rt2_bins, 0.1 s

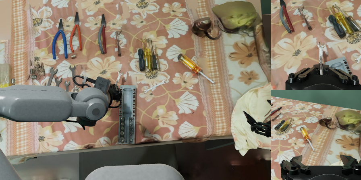R 294 -443 182, 72 31 -61, 39 -92 -1, 89. L 421 20 60, 46 -19 -87, -38 -93 0, 7. Camera 112 -40 1167, 25 -1 -97, -5 -100 0

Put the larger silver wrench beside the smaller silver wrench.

0 128 128 128 128 128 128 0 126 116 128 128 128 112 255
